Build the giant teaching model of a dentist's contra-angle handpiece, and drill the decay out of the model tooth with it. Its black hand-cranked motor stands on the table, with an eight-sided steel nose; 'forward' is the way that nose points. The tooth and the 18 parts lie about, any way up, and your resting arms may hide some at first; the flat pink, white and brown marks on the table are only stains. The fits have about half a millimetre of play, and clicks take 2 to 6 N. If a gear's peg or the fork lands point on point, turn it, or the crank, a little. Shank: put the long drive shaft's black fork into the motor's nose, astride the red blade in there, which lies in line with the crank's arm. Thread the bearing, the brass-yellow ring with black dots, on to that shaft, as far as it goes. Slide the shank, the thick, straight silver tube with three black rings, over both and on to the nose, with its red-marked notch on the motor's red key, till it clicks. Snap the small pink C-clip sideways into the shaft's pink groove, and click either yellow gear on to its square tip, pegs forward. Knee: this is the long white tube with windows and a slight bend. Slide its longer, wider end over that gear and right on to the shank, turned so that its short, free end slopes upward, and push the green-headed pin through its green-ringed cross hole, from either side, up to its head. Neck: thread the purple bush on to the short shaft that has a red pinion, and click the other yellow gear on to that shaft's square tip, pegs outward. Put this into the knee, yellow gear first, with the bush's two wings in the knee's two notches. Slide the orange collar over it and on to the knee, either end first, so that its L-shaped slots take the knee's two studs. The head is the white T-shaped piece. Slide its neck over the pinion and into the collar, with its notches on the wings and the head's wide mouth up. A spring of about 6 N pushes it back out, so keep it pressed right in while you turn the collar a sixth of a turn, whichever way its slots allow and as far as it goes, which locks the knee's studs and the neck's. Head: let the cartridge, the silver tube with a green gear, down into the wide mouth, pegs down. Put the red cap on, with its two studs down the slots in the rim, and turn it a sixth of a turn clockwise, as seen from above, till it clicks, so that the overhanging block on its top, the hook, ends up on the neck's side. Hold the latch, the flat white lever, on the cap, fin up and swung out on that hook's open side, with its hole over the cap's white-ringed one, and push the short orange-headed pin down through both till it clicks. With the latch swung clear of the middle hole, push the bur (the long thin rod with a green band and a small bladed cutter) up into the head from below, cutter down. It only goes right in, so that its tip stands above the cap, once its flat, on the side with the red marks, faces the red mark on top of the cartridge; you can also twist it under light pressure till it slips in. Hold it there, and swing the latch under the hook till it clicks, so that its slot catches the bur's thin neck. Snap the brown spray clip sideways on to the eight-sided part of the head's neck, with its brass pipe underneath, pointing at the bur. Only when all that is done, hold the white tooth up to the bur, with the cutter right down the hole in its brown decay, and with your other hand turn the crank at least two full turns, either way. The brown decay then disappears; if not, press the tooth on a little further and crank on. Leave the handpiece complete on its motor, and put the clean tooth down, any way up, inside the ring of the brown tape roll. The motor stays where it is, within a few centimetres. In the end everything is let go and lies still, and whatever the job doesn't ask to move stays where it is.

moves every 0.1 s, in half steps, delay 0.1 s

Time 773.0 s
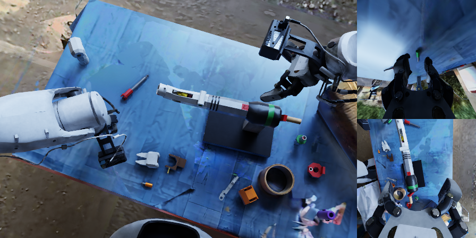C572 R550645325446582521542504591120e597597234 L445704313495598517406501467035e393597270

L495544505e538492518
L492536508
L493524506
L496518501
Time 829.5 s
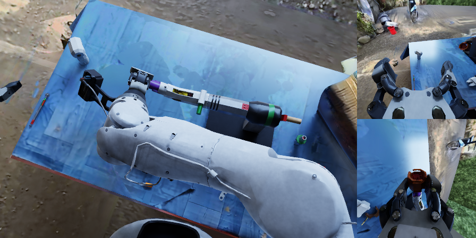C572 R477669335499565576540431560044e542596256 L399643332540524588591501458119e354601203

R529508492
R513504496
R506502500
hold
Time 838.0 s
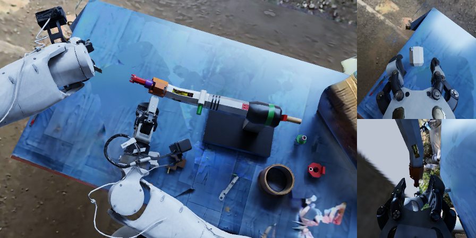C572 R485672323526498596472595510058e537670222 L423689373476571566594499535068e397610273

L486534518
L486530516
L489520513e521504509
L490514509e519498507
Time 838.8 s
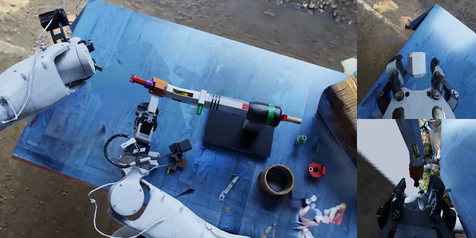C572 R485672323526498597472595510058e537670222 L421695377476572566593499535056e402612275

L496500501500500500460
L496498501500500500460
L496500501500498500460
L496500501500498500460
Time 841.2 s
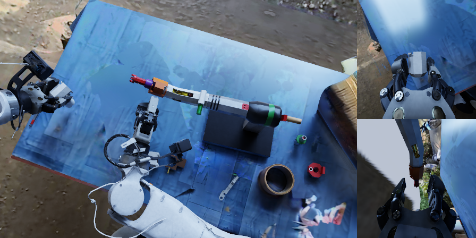C572 R485672323526498597472595510059e537670222 L419687330554571545564500423045e362600239

L485504432502538499490
L491516455499520498490
L495526481500506500490
L498534492
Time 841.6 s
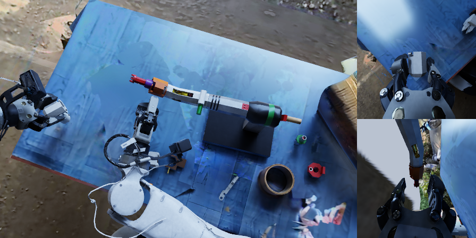C572 R485672323526498597472595510059e537670222 L417689321561570536550501413045e360601235

L499536496
L497528497
L497522497
L499512496
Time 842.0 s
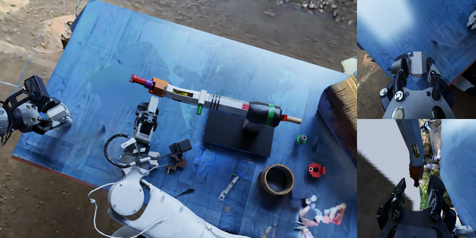C572 R485672323526498597472595510059e537670222 L417695321561570536550501413045e361602237

L499506496
hold
hold
L499502498500500500516
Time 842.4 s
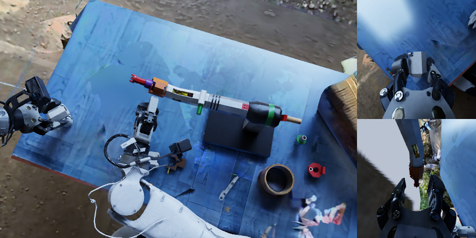C572 R485672323526498597472595510059e537670222 L417695320561571535549501413045e361602238

L500500500500500500516
L500500500500500500514
hold
hold
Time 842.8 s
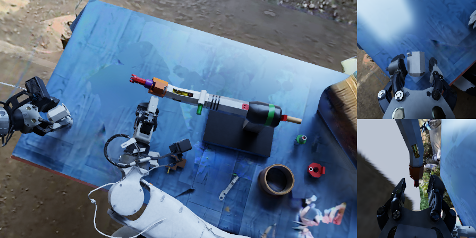C572 R485672323526498597472595510059e537671222 L417695320561571535550501413059e361602238

hold
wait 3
R520498488499500498540 L495494497
R539496477498500494540 L490488494
R577494455499498488540 L480468489502498506508
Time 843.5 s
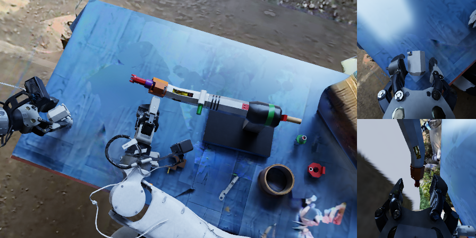C572 R489671321526498596474596509090e543672218 L416695320561571535550501413059e360602235

R599490439497494482530e606532426 L475452486501496510508
R613490431496494478519e618526409 L492444492505490526505
R617492428493494477508 L506446498508484543500
R620488431494492473500 L531452498510484551500
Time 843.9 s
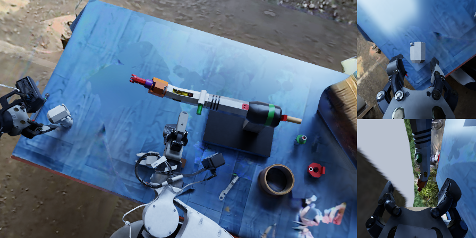C572 R509669308521497598489599505120e564674206 L411687317541582540555513418066e358602229

R618484433493492469500 L537462500509484554500
R618484438492492463500e634442423 L540478495506486559500
R616484440493490460500e632420423 L541486497507486560500
R617484442492488457500 L540496495507486560500
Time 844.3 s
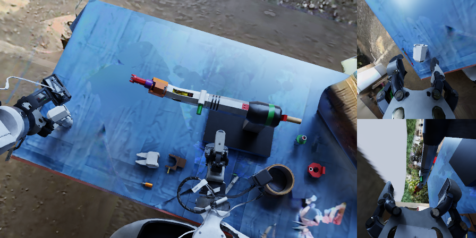C572 R533666296514498599514599500120e591662192 L415682318497588548555542428066e364598240

R616482447490488451500 L538504494505484561500e601482638
R612478454491488446500 L533514493502484560500e625494633
R611480458490486443500 L534522497503484555500
R607480466489484439500 L521520500504490543500
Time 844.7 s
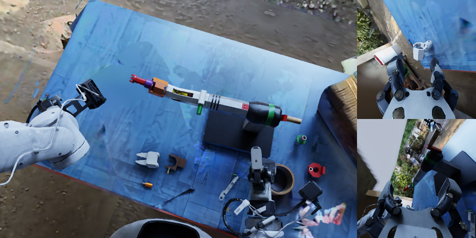C572 R555663287504501600549587497120e611635180 L421683317454575547542565437066e384593263

R603478473488484437500 L511520501502494529500
R598474485488486435500 L500512500500496515500e561482526
R593472492490484434500 L502504499e541472511
R585470507489484432500 L498494507
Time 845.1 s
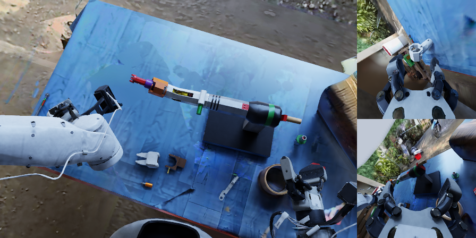C572 R573659283494511599582557499120e616605172 L422686316444569546535570438066e399592273

R583472520489486430500 L499496504
R570466543490484434500e487462477
R562464559490484436500e496494485 Le526474503
R546462560498490455500 Le533468505
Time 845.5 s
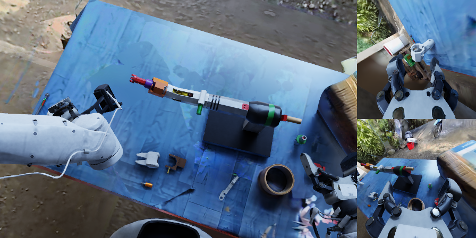C572 R587655290490525596599512507120e614593169 L422687316444570545536569437066e401590273

R527468551500494471500 L498492507
R508486527499498488500 L499496502
R503490512 Le511494501
Le511494501
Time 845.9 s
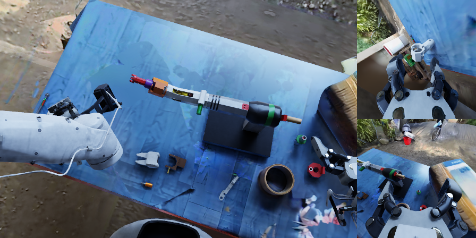C572 R590652296491527596600500509120e614595169 L422686317444569546535570438066e404586273

hold
hold
hold
L495506505
L491512511
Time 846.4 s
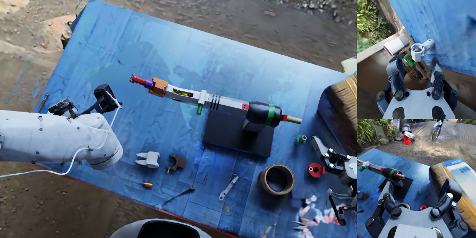C572 R590652296491527596600500509120e614595169 L422686317444569547535570438066e405586274

L482524518502498499500
L477532521e507510504
L474532518e509508504
L478526517
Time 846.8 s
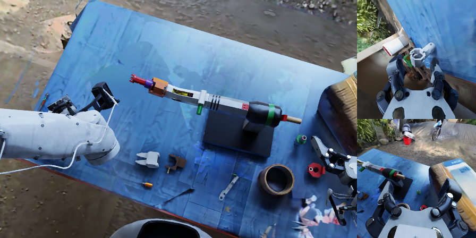C572 R590652296491527596600500509120e614595169 L418691321444568547536571439066e405588274

L484520511
L489516505
L494508502
L496502501
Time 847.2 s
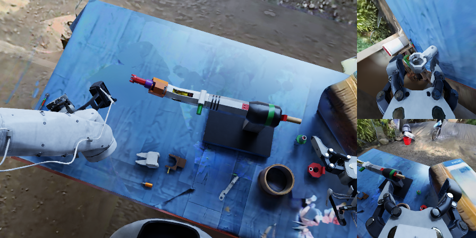C572 R590652296491527596600500509120e614595169 L416694322444568547536571439066e406589275

L498500501499500498460
L498500501499500498460
L498500501500500500460
L500502500498500501460
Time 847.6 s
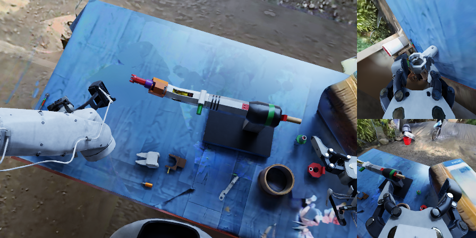C572 R590652296491527596600500509120e614595169 L416694323444569547536571439044e405590274

L500502500500500500460
L500500500500500500460
hold
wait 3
R510496499500504508460 L502490499
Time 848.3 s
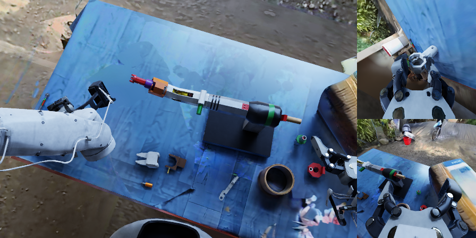C572 R590652296491527596600500509120e614595169 L416694323444569547536571439044e405589274

R518492497501508518460 L502478499
R509488502500516537460 L515456510503506487490
R496486507498522552475 L526440518504512476490
R450486516500522558487 L542432530507520459490
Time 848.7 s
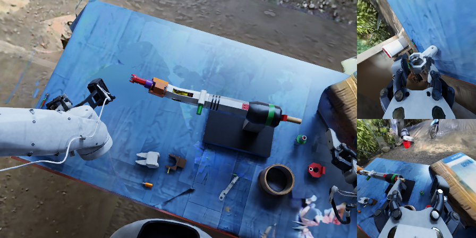C572 R592649297495525597597526498069e615598170 L418687324452572549538568437044e398585270

R421490522502522558500 L554436537510528445490
R391494527502518558500 L552440535510530439490
R386496530501518554500 L546444531509530437490
R378498530502518551500 L542446530509530437490
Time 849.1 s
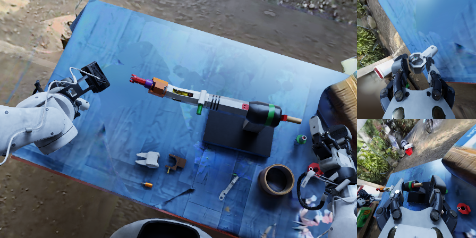C572 R576649302502525597577561482065e615614178 L430676331497580559549553430044e378584256

R375498529502518551500 L540448530511530437490
R371502528502516551500e457634606 L538446533512530439490e443552439
R371504530501514549500e435624610 L535446536510528439490
R371512530500514546500 L538446539508526442490
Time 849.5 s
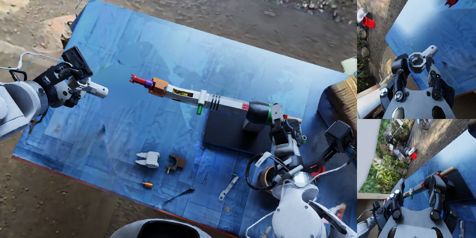C572 R553650308507526596548584474065e607641196 L441665336547566559550535421044e366591245

R375514529500516546500 L540446539507526444490
R373524528498514544500 L542462530505520459490
R373528528498514544500e370580570 L539478522503512474490
R374532525497514542500 L533494507501506489490
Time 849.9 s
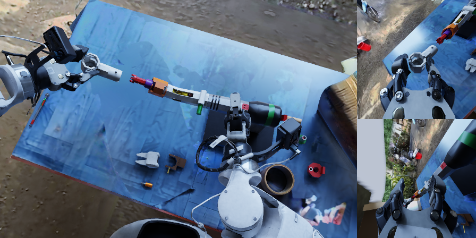C572 R529652314511527596516594471065e585661213 L450656342573545552547523415044e367594246

R374534525497514540500 L521504500e504510507
R376536525499516540500 L510504497e498510501
R378542524498514538500e355536508 L503500497
R381552521498512536500e361528493
